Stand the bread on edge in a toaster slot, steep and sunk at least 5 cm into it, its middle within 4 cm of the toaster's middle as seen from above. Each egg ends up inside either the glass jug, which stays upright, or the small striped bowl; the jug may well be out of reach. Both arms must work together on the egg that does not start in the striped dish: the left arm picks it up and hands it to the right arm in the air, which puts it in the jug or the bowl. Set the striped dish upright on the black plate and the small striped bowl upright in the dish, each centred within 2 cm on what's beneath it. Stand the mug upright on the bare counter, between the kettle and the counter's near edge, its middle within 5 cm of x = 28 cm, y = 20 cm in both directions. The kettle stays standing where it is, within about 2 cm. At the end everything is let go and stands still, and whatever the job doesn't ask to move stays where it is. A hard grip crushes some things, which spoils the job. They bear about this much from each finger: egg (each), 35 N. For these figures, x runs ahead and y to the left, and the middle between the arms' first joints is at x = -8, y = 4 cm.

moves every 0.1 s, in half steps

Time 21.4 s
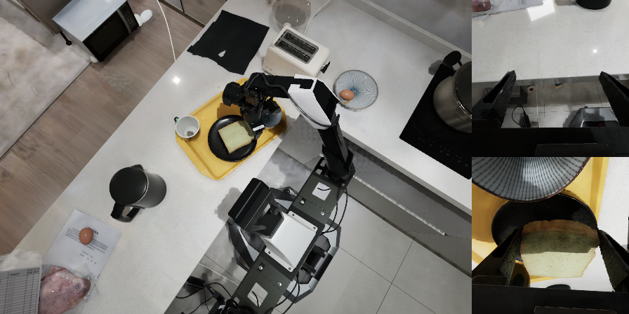C577 R509707325498599484543486411084 L461699183427542554561503579101

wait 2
R499496506504498499490
R500492510507496500490
R503482520513488498490
R509476528519484496490
R507468537525480497490
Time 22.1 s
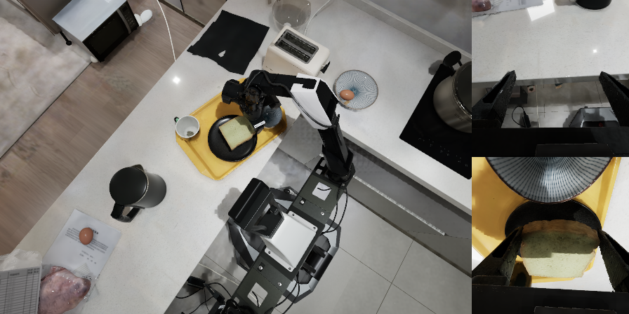C577 R509704330501600496550496414084 L461699183427542554561503579101

R510462540526476495490
R511456542528476494490
R512456543530478493490
R512454540528478491490
R514454539527478490490
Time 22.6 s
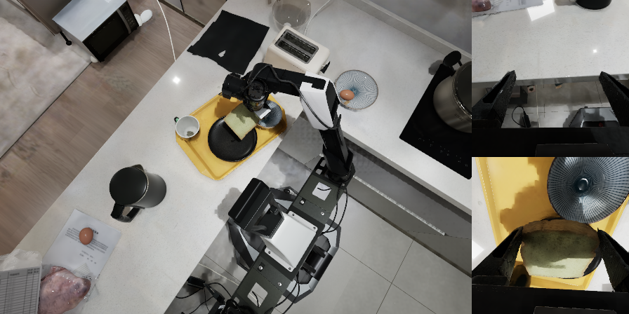C577 R512695340506598520566511426084 L461699183427542554561503579101

R514452539529478489490
R517452540529478489490
R517452537528478487490
R517450537528480487490
R518448534528482484490
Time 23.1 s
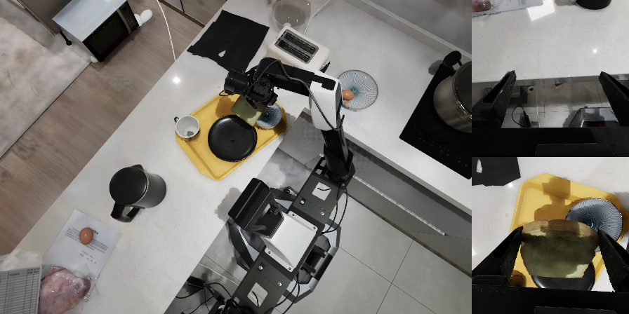C577 R517682352511587548582520446084 L461699183427542554561503579101

R521446535529482481490
R519448533529482481490
R518448531527484483490
R520446527527486480490
R520444527527488480490
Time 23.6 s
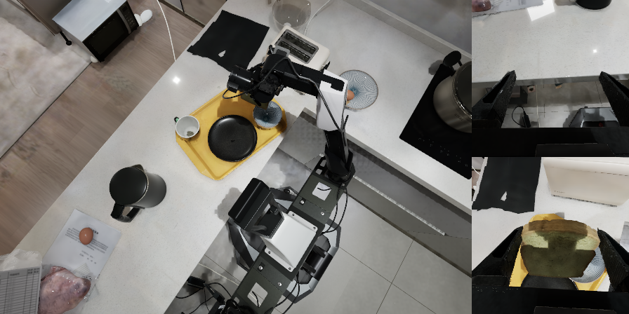C577 R521670360516571568591516462084 L461699183427542554561503579101

R519444523526488478490
R519444523528488477490
R519450519523490478490
R518456514521494482490
R512470509515496487490
